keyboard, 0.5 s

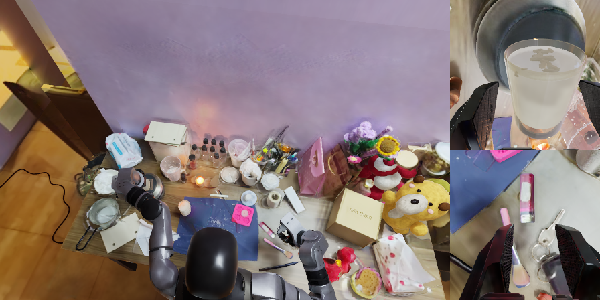R 222 981 278, -38 82 42, 75 1 67, 33. L -319 966 460, 2 96 28, -6 -28 96, 67. Camera 1080, 1 84 54, 100 -1 0

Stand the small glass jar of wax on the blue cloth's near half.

L> d1 w1 x47
